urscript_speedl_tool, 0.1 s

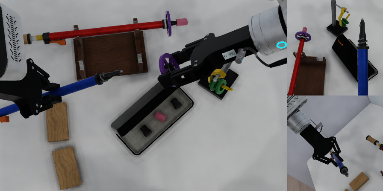R 45 649 215, -78 62 -12, 31 55 77, 51. L -149 721 195, 49 87 9, 16 0 -99, 15. Camera 924, 0 97 26, 100 0 0

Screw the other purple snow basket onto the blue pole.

speedl(in_tool([0.044, -0.009, 0.074, 0.13, 0.13, 0.07]), a=5) # right
rq_move(90) # right
speedl(in_tool([0.000, 0.000, 0.000, 0.00, 0.00, 0.00]), a=5) # left
rq_move(255) # left
